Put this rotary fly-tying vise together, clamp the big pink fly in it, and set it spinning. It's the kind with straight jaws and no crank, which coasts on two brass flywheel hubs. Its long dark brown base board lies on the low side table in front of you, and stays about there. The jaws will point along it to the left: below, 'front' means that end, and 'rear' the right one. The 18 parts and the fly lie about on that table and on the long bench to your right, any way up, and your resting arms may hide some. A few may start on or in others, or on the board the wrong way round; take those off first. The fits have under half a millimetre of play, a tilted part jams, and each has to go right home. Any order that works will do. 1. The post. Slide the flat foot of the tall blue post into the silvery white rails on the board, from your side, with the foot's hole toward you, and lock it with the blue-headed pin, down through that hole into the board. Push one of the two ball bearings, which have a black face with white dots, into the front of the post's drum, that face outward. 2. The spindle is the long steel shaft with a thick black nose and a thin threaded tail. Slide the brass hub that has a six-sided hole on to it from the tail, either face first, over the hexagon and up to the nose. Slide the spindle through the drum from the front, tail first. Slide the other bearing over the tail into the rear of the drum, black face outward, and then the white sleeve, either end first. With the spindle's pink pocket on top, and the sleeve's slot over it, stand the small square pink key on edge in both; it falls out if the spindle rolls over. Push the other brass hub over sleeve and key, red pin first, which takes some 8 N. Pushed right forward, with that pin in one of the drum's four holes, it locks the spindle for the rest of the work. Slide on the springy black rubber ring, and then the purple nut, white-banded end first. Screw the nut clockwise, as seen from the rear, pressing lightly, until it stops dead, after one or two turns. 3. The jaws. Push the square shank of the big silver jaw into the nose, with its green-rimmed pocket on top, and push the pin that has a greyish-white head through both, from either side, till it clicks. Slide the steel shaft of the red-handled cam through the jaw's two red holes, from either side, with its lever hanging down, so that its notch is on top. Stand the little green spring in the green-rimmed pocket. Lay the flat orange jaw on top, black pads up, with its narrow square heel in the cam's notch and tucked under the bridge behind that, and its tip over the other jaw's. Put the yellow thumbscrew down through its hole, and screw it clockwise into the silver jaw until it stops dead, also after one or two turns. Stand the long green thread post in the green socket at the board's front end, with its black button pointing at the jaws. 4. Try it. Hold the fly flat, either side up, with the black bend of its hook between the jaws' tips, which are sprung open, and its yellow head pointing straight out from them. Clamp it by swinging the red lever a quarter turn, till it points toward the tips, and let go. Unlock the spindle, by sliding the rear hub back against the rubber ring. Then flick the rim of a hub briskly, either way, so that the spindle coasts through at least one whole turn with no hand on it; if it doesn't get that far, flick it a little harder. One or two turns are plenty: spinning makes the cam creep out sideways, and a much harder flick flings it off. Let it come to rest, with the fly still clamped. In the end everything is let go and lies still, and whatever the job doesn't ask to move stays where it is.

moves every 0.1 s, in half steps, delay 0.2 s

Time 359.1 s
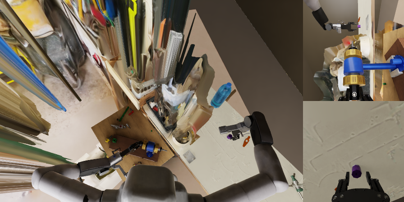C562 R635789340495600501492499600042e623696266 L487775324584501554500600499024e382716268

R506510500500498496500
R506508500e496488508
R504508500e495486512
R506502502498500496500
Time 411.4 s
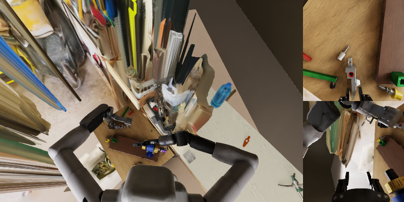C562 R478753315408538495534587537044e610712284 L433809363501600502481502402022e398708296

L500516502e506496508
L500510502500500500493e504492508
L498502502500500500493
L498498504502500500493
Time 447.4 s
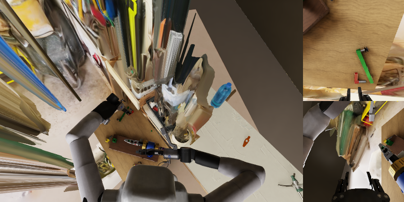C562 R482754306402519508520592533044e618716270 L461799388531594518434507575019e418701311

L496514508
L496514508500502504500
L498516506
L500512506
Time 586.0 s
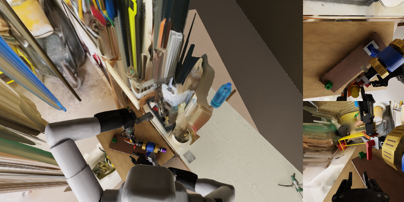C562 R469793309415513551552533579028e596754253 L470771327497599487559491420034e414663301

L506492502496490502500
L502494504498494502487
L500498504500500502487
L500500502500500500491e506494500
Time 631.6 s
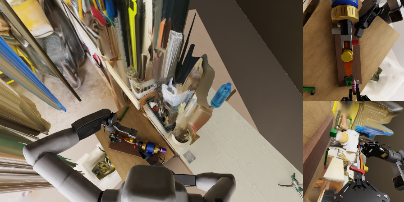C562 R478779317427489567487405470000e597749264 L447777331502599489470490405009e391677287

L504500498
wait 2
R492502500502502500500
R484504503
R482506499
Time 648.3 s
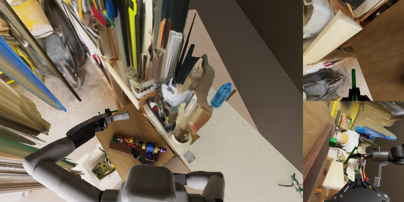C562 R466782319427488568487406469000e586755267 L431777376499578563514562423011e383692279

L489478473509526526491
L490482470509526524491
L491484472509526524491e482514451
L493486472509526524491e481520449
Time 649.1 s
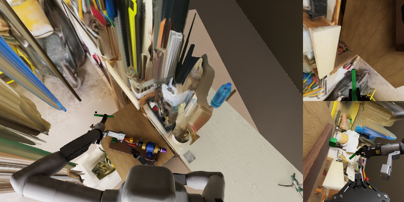C562 R466782319427488568487406469000e586755267 L427770366498567574459567438011e377692263

L500496470509524524491
L504500468509524524491
L506504468509526524491
L508508468509526524491
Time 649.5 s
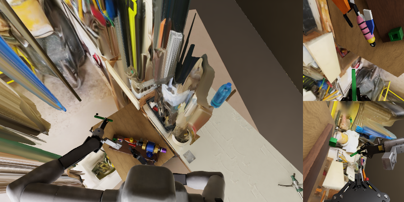C562 R466782319427488568487406469000e586755267 L427770360501562578436560453011e375694254

L508510466507526524491
L512512463507526524491
L512512465509524524491
L516516463507526524491e499490484
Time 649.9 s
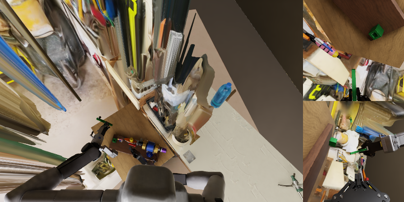C562 R466782319427488568487406469000e586755267 L428771354506557582417548472011e375696247

L518518463507526524491e499486490
L518522461507528526491
L518526461505526524491
L518520465507526524491
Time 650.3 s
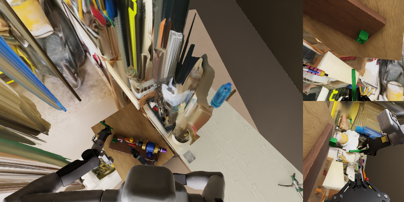C562 R466782319427488568487406469000e586755267 L432773348512552584406533493011e375696243

L520520463507526524491
L518522463507524524491
L518520467507522522491
L511516477503516514491
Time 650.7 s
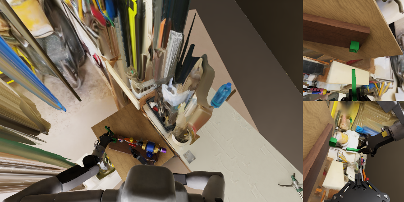C562 R466782319427488568487406469000e586755267 L435777341519550585402514513011e375695242

L507516486500508506491
L502516494502504504491
L504518494502504504491
L504516496
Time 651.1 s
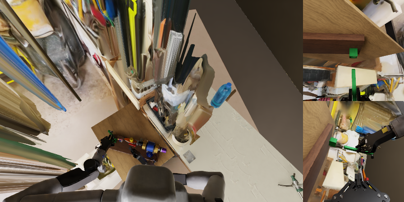C562 R466782319427488568487406469000e586755267 L437780337522549584403504523011e375695242

L504516496500504502491
L502514496500504504491
L502514496
L504508498
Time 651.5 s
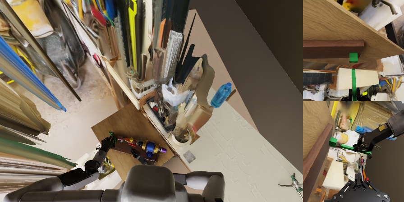C562 R466782319427488568487406469000e586755267 L438784337523549584403501526011e375695245

L502504498
hold
hold
hold
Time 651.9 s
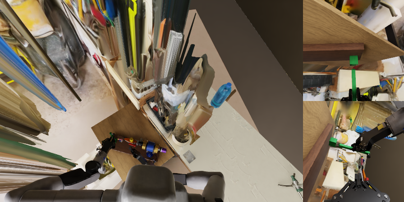C562 R466782319427488568487406469000e586755267 L438785336523550584404501526010e375696247

hold
L500504498500502502491
L498508494
L498510492
L500508496
L500508500
L500504500
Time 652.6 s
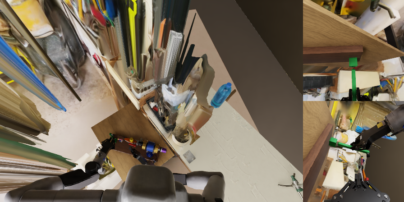C562 R466782319427488568487406469000e586755267 L438787335523550584404500527011e375696247

hold
hold
hold
L500504500
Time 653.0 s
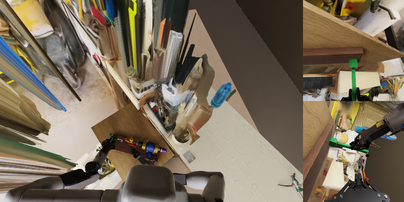C562 R466782319427488568487406469000e586755267 L438787335524550583404500527011e375696248

L500508500
L500510500
L500510500
L500512500
L500514500
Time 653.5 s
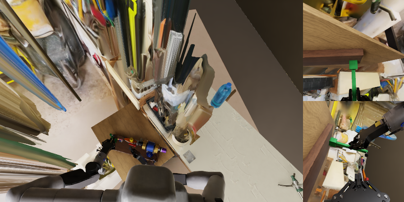C562 R466782319427488568487406469000e586755267 L438789335524550584404500527011e375696249

L502510500
hold
hold
hold
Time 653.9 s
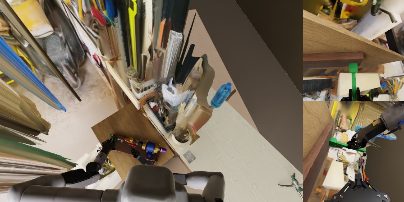C562 R466782319427488568487406469000e586755267 L438791335523550584404500527011e375697252

hold
L500506500
L500512500
L500510500
L502510500
L500512500
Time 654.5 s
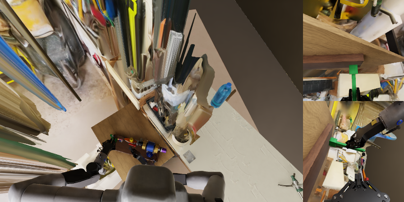C562 R466782319427488568487406469000e586755267 L438792335524550584404500527011e375698253

L500512500
L500512500
L502508500
L500504500e500506494
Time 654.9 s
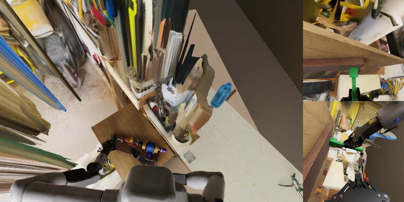C562 R466782319427488568487406469000e586755267 L438794335524549584404500527011e375698255

L500504500e500506492
L500506498
L500504498
L500504498
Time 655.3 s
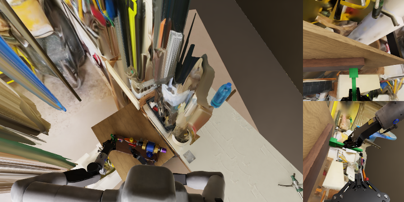C562 R466782319427488568487406469000e586755267 L438794335523549584404500527010e375699255

L500504498
L500504498
L500504498
L500504498
L500504498
L500504498
L500504498
hold
L500500500
L500500500498500500515
L500502500498500500515
L500500500498500500511
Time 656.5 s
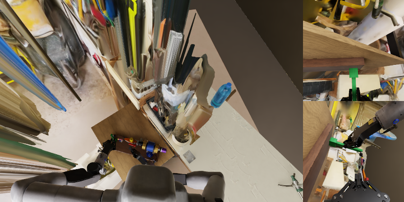C562 R466782319427488568487406469000e586755267 L438794335523549584404500527011e375699255

hold
L500496502
L498498502
L498498502
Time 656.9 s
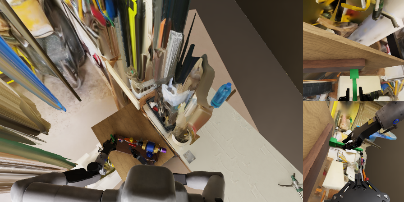C562 R466782319427488568487406469000e586755267 L438795335524550583404500527024e375699254

L498492494
L495488486
L490480470
L486476459
L489486471
L495498488
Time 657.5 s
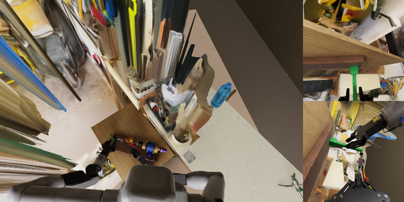C562 R466782319427488568487406469000e586755267 L437791331524550583404500527024e375697250

hold
hold
R512502495502496498514 L498502494498500500500
R521502489504492496509 L494502490494500498500
R529504489506490494506 L491502488492498496500
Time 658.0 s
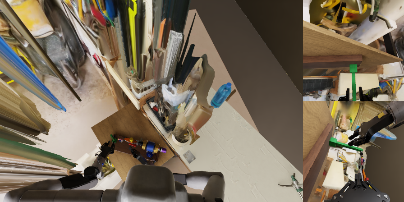C562 R466782319427488567487406469001e587754267 L436790329523550583404500527024e375695246

R529502489506490496500 L490500495492498496500
R530504490506490496500 L494498494494500496500
R527504489506490494500 L490496495494500498500
R520502495504494496500 L494498496
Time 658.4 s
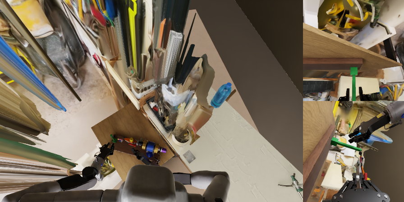C562 R471782316422488561487407465008e592751267 L435791326525555580404504527024e375694243

R520498497504494498527 L494500504496498498500
R526496495504492500527 L496504504494498496500
R532496494506492500518 L494504504492498496500
R532498494506492498500 L490506504492498496500
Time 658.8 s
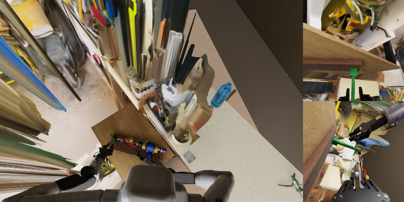C562 R475782314418488557487408462024e596748267 L434792325525558577404507526024e375693241

R530498492506490498500 L490504506494498496500
R532496494506490500500 L490506504492498496500
R532496494508492500500 L492506504492500496500
R524500497506496498500 L492502506496500496500
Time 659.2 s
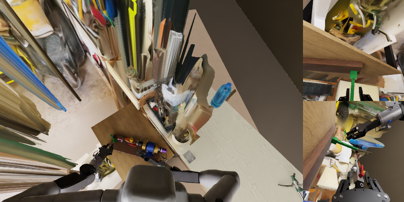C562 R480782312415486550490410458035e601744266 L434794325527562574404512525024e375692240

R524502497502498498527 L492500504496498496500
R528502493500498500527 L494502502494496496500
R530504490498498502517 L494500504492498496500
R530504490 L496500504492498494500
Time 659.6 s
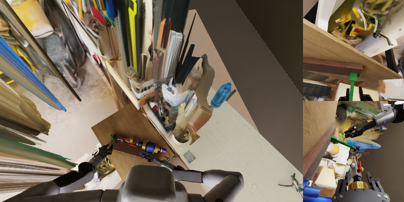C562 R485781311413484547491411455051e604742266 L433795325528565571404516524024e375692239

R530506490498498502500 L492498506494498494500
R532506490 L494500504494498496500
R532508490498498500500 L492500504494496496500
R526506491 L494500504496498496500
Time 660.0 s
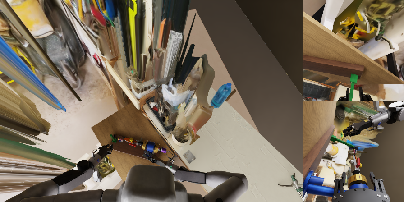C562 R490781309413483546494411455061e607740264 L433795325531568567405522522024e375692239

R526500495498504502509 L494498504496498496476
R528496497496508502509 L496498502494498494476
R530494498496510502505 L498498502494498494488
R532492498498510502500 L496498504494496496500
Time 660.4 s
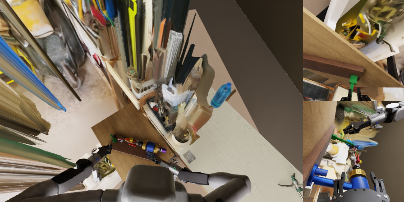C562 R496782307413482547495410457067e610738261 L433796325532570564405526519006e375692239

R530492498498510502500 L496496504494496494500
R530492498496510502500 L498496504494498494500
R530490498498510502500 L496498502494498496500
R532492498498510500500 L496496504494498496500
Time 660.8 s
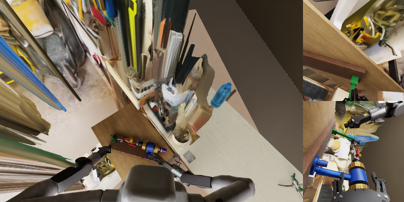C562 R501780307417482553493409459070e612736258 L433796324534572560406531516000e375692238

R520496499 L502492502485494487500
R508498500 L506488500479490479500
L510482499477490477500
L514480499475490479500e500494508
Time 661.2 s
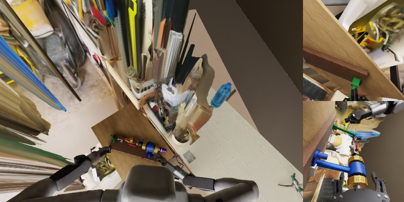C562 R506779306420482557492409460070e615734255 L435795323538575554409540510000e375692238

L516478499477492481500e499494510
L520484493479494483500
L516490493483496487500
L518490495483496489500
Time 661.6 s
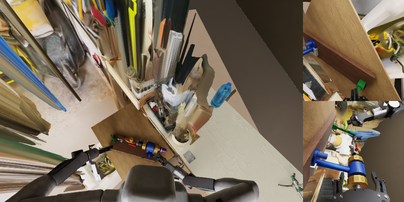C562 R506779306420482557492409460070e615734255 L438792322547577543416554495000e375692239

L520488495483496489500
L524484495483496489500
L514490497490498493500
L514492497490500493500
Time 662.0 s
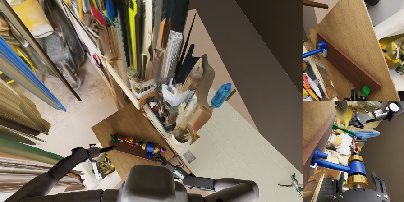C562 R506779307420482557492409460070e615734255 L443790319553578534421560485000e375692240

L520492491486498491500
L524490493486498491500
L522490493486500493500
L520492491486500495500
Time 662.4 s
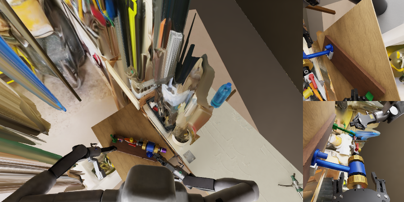C562 R506779307420482557492409460070e615734255 L446788317558577527426563478000e375693242

L522492491486500495500
L525492489486500493500
L525492489488500493500
L516496493490500495500
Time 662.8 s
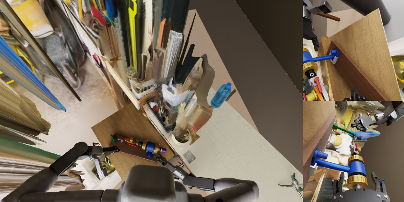C562 R506779307420482557492409460070e615734255 L451787314561577518429563470000e375694245

L518496493490500495500
L522496491488500495500
L525496487488500495500
L523496489488500495500
